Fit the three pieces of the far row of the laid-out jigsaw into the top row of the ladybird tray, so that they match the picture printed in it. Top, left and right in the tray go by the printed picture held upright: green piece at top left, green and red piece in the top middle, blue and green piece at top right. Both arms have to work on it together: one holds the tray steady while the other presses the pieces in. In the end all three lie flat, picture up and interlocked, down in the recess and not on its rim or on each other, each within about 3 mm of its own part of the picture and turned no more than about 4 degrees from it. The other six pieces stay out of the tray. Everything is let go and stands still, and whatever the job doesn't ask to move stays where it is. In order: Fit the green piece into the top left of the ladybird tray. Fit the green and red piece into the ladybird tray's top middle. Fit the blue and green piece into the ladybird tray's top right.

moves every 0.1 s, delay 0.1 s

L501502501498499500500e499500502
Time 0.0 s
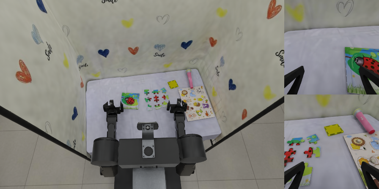C561 R559805401500538593600502499099e570803281 L440804401495536593600502504100e434802280

L506507502494498499500e498500509
L514511503489497499500e494500517
L519511504486497500500e491499526
L521510503484497500500e489497530
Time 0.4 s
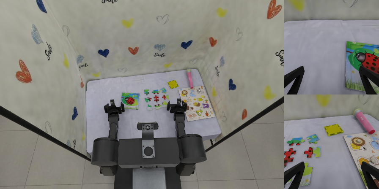C561 R559805401500538593600502499099e570803281 L442808400490548587599500511100e433802283

L521513498483496499500e489497530
L521512495485497498500e490496527
L517510494488498499500e492496521
L510506497493499500500e494497514
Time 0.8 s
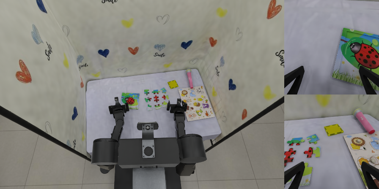C561 R559805401500538593600502499099e570803281 L449813398486567573598499520100e430801293

L505502500e496498508
L501501501
L499501502
L499501502
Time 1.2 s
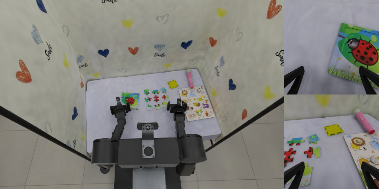C561 R559805401500538593600502499099e570803281 L451814397486570570598499521100e429801296

L500501502
hold
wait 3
R497501503500498500500e500500503
R487505511499494500500e500501512
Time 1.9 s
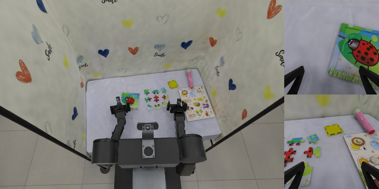C561 R559805401500538593600501500099e570803282 L451814397486570570598500520100e428801296

R475510522497490500500e501501525
R461513534496484500500e502501540
R448515539495478499500e502499550
R445519540493476497500e503495557
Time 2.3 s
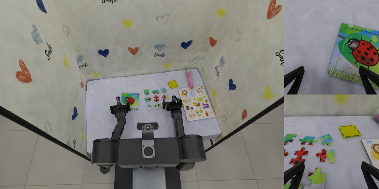C561 R546809409483541590598501519099e570803292 L451814397486570570598500520100e428801297

R444519539492473496500e504490562
R445517536492471495500e505485566
R453514533492472493500e506479568
R460513527491472492500e506474567
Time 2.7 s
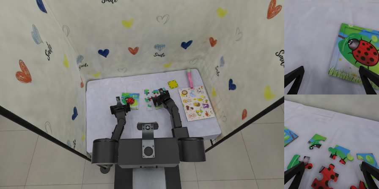C561 R521814423451550572582499557099e570799315 L451814397486570570598500520100e428801297

R469509522491473491500e505469564
R480506518492476490500e505465559
R489503514492478491500e506463553
R498501510492481491500e505463546
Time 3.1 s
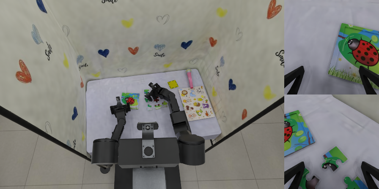C561 R506815429434562543552497585099e570787340 L451814397486570570598500520100e428801297

R506498509493485491500e505466538
R509496506495488493500e505470530
R510497505496492495500e505476522
R510499504497496496500e504485513
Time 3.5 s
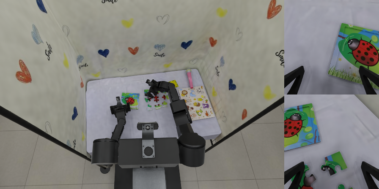C561 R504813431433571523531499595099e570776354 L451814397486570570598500520100e428801297

R508501503e503492506
R506500502
R505500502
R505499502
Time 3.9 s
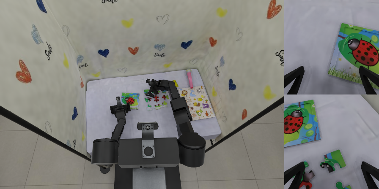C561 R505813431434573519529501596099e571773356 L451814397486570570598500520100e428801297

R505499502
R505499502
R504499502
R503499502
hold
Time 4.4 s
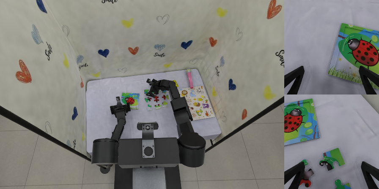C561 R506813431435573519529500596099e571772356 L451814397486570570598500520100e428801297

hold
hold
hold
R496505501500500500460 L499504500500500500460
R493509502500500500460 L499507500500500500460
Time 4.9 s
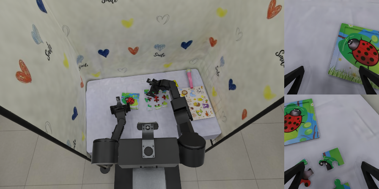C561 R506813432434573520529501596092e571772357 L451814397486570570598500520092e428801297

R493512501500499498474 L500510500499500500460
R491510499500498499495 L500510499499500500460
R491509500 L501508498499500500460
R490508500 L501507498499500499475
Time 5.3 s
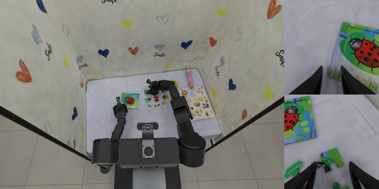C561 R506816433434573520529500596057e571771358 L451817398485570570598501521023e428801297

R488507499 L502508498500500499494
R485506498 L501508498
R485505498 L502507497
R487502498 L502505497
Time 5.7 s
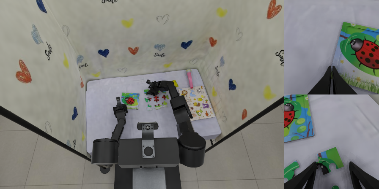C561 R506819433435573520530500595057e570770359 L450818399485569571598501520003e428801297

R489501498 L502504497
R489500498 L502504497
R489500498 L502504497
R489500498 L503504497
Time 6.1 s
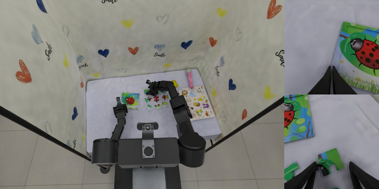C561 R505819433435573520530501595057e570769359 L450818399485569571598501520003e428801296

R489500498 L502504497
R491499498 L501502498
R496500499
hold
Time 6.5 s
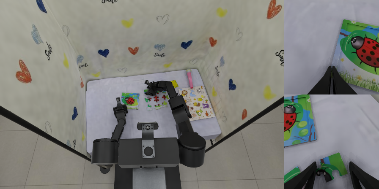C561 R503819433434573519529500596057e568769360 L451819398485570570598501520003e428801296

hold
R497502500 L501502499
R495504500 L502504498
R496506499 L502507498
R498508499 L503508499
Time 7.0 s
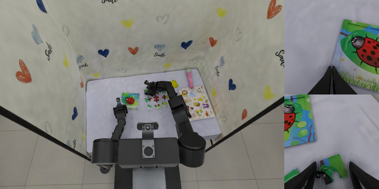C561 R502820433434573520528500596057e568769360 L450820398485569571598501520003e428801295

R501506499 L503506500
R501503499 L503503499
R500502499 L503503499
R500502499 L503503499
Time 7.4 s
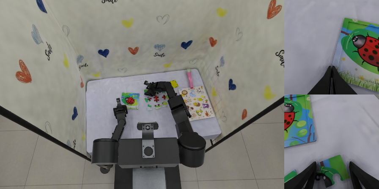C561 R501821433434573520528500596058e567769360 L450821398485569571598501521003e428801295

R500502499 L503503499
R500503499 L503503499
R500502499 L503503499
R501503499 L502503499
R500502499 L502503499
R500503499 L501503499
R500502499 L501503499
R501502499499500500482 L501503499
R500502499499500500482 L501502499
R500502498499500500492 L501502499
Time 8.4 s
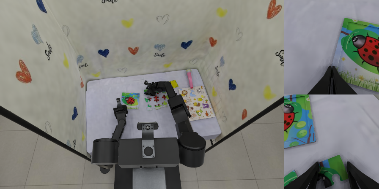C561 R502821433434573520529500596046e567769360 L451821398485569571598500521003e429801295

R500502498 L501502499
R500502498 L501502499
L500502499
L501502499
L500502499
L500502499
L501502499
R500496499 L500502499
R500493500 L500502499
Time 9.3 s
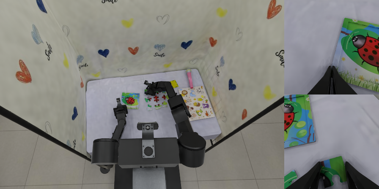C561 R502821433435573519528500596043e567769360 L451821398485569571598500521003e429801295

R499482501 L500502499
R499472502 L500502499
R497475504503500503500 L501502499
R498485504503500503500 L500502499
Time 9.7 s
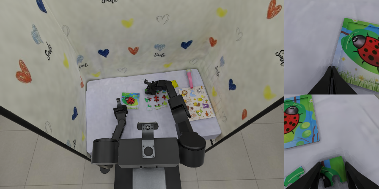C561 R502817432436575517528502596043e567769360 L451821398485569571598500521003e429801295

R500493503 L500502499
R500493503502501502500 L500502499
R500493503 L501502499
R500493503 L501502499
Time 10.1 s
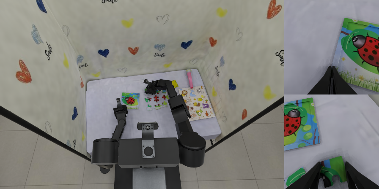C561 R502816432435574517527501596043e567770360 L451821398485569571598500521003e429801295

R501496502 L500502499
R502498501 L501502499
L501502499
L500502499
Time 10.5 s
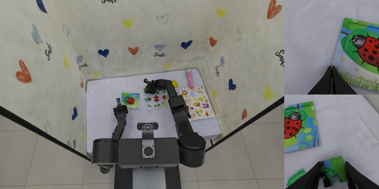C561 R501814433435573518528500596043e567770359 L451821398485569571598500521003e429801295

L500502499
L501502499
R497499500e499500500 L500502499
R490497501501500501500e498497503 L501502499
R480494501e495494506 L500502499
R470493499502498500500e492490510 L500502499
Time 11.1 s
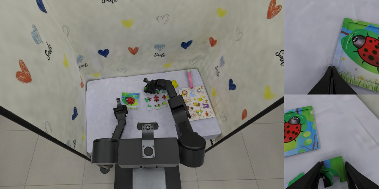C561 R499813433433572520530501595043e567770360 L451821398485569571598500521003e429801295

R460489500503498500500e489486513 L500502499
R451486498504497500500e485481516 L501502499
R446483496505496500500e482479518 L501502499
R449488492504496499500e481478517 L501502499
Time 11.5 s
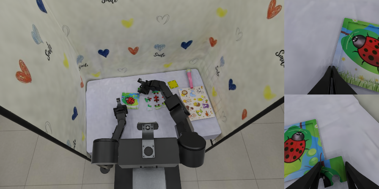C561 R485812432431569522532502595043e564766363 L451821398485569571598500521003e429801295

R453494489502497499500e480479516 L500502499
R458500487501497497500e479479515 L500502499
R463503486501498496500e480479513 L501502499
R470505487502499495500e481480512 L501502499
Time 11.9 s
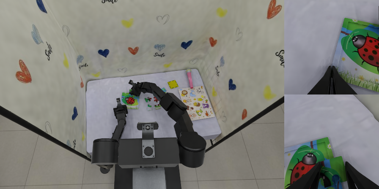C561 R469812427431569522533503594043e558760367 L451821398485569571598500521003e429801295

R477507488502498494500e483482510 L501502499
R483506490501498495500e485485508 L500502499
R486503494502499496500e487487507 L500502499
R492499498502499497500e491490505 L500502499
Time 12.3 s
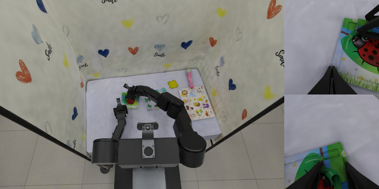C561 R462818422435573522535503594043e552756370 L451821398485569571598500521003e429801295

R494495501502498498500e495492504 L501502499
R495492503503498499500 L501502499
R495492504503498499500 L500502499
R496493504503498499500 L500502499
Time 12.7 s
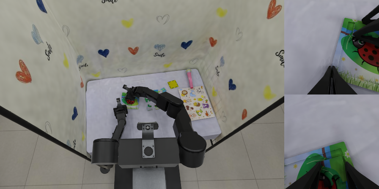C561 R461819421436573522535503594043e551755371 L451821398485569571598500521003e429801295

R497493504503499499500 L501502499
R497495503 L500502499
R499498501 L501502499
R499499500 L501502499
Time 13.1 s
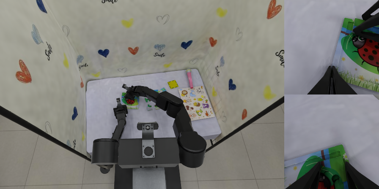C561 R460817422436573523535502594043e551753371 L451821398485569571598500521003e429801295

L500502499
L500502499
L500502499
L501502499
R498503500 L500502499
R496505500500499500500 L500502499
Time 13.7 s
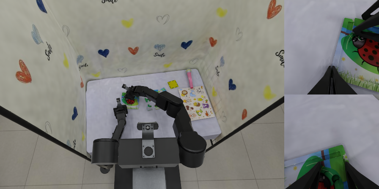C561 R460817422436573523534501594043e550753371 L451821398485569571598500521003e429801295

R496507501 L501502499
R500510504 L500502499
R503511506499501499500 L500502499
R503509504 L501502499
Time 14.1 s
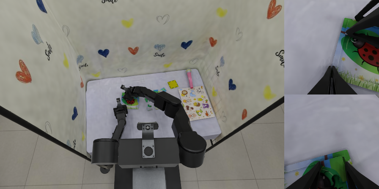C561 R457818421434572521532501595043e547753371 L451821398485569571598500521003e429801295

R504506505 L501502499
R504503504 L500502499
R504503504 L500502499
R504502503 L501502499
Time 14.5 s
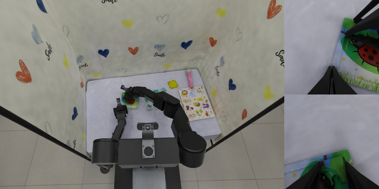C561 R456819421435573521532501595043e545753371 L451821398485569571598500521003e429801295

R504502503 L501502499
R503502502 L501502499
R503502502 L501502499
R502501501 L500502499
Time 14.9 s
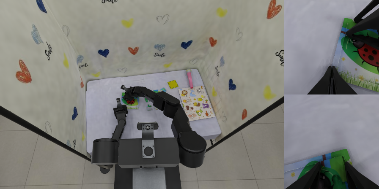C561 R457820422435573521532501595043e545753371 L451821398485569571598500521003e429801295

L500502499
L500502499
R502500501 L500502499
R502500501 L501502499
R503500501 L501502499
R502500501 L500502499
L501502499
L500502499
L501502499
L500502499
L500502499
L500502499
R501500500 L501502499
R502500501 L500502499
L501502499
R502500501 L501502499
R502501501 L500502499
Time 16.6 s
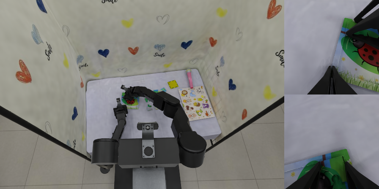C561 R457820422435573521532501595043e545753371 L451821398485569571598500521003e429801295

R502501501 L500502499
R502501501 L501502499
R503501501 L500502499
R502501501 L500502499
R502501501 L501502499
R502501501 L500502499
R502501501 L500502499
R503501501 L501502499
R502501501 L501502499
L500502499
L500502499
L501502499
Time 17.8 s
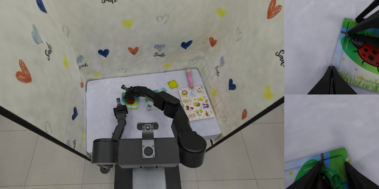C561 R458820422435573521532501595043e546753371 L451821398485569571598500521003e429801295

L501502499
L501502499
L500502499
L500502499
L500502499
L500502499
L500502499
L500502499
L501502499
L500502499
R499500499500499500510 L500502499
R499500499500499500510 L501502499
R500500500501500499507 L500502499
L500502499
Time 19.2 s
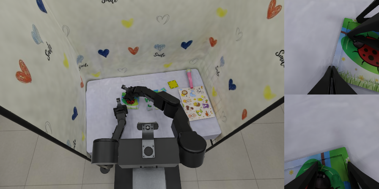C561 R458820423435573521532501595051e546753371 L451821398485569571598500521003e429801295

R498499498 L501502499
R498499498 L500502499
R499495499 L500502499
R499491499 L500502499
R499492500 L500502499
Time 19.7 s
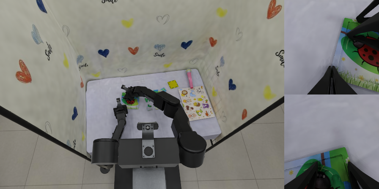C561 R457820422436574521531501595052e546753371 L451821398485569571598500521003e429801295

R502495503 L500502499
R505498504 L500502499
R505499504 L500502499
R505498504 L501502499
R505499504 L500502499
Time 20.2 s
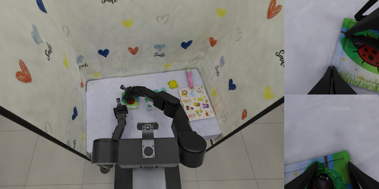C561 R456818421435573521530500595052e546752371 L451821398485569571598500521003e429801295

R504499503 L500502499
R501498502 L500502499
R500498501 L500502499
R500498501 L500502499
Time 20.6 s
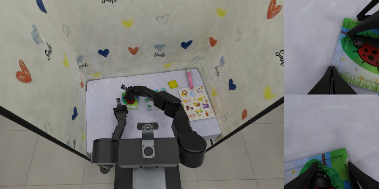C561 R458818422436573521531500595052e547752371 L451821398485569571598500521003e429801295

L501502499
L501502499
L500502499
L500502499
R503500498499500500460 L500502499
R506500496499500500460 L501502499
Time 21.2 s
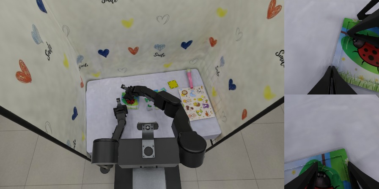C561 R458818422435573521531500595045e547752371 L451821398485569571598500521003e429801295

R507501496500500501463 L500502499
R506504494500500501484 L500502499
R503506493 L500502499
R500509493 L501502499
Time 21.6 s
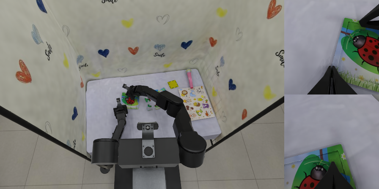C561 R461817423435573522532500595000e551752372 L451821398485569571598500521003e429801295

R498513493 L500502499
R499516493 L501502499
R499516493 L500502499
R499515492 L500502499
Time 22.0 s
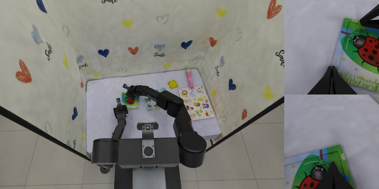C561 R461817423434572523532500595000e551753372 L451821398485569571598500521003e429801295

R499513492 L500502499
R498513492 L500502499
R497512491 L500502499
R498512492 L501502499
R499510494 L500502499
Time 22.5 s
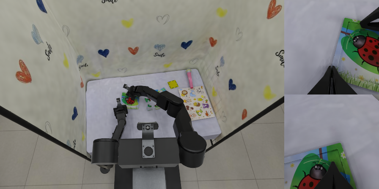C561 R461818422435572522533500595000e551753371 L451821398485569571598500521003e429801295

R498506497 L500502499
R497502497 L500502499
R496501497 L500502499
R496500497 L500502499
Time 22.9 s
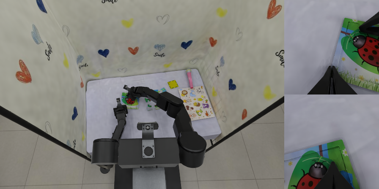C561 R462820422435573522533501594000e551754371 L451821398485569571598500521003e429801295

R497500498 L501502499
L501502499
L500502499
L500502499
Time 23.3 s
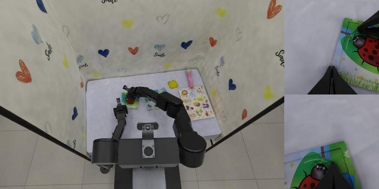C561 R461820421435573522532501595000e550754371 L451821398485569571598500521003e429801295

R500501500 L501502499
R500502500 L500502499
R501502500 L500502499
L500502499
L501502499
L500502499
L500502499
L500502499
L500502499
L500502499
R499501501 L500502499
R498501503500499499500 L500502499
R497501503500498499500 L500502499
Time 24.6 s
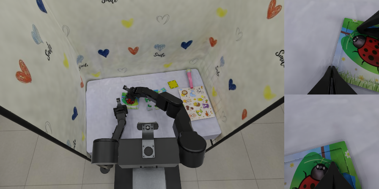C561 R461820421434572521532501595000e550754371 L451821398485569571598500521003e429801295

R498500505500498499500 L500502499
R497500506501498499500 L501502499
R497500506501498498500 L500502499
R498499506 L500502499
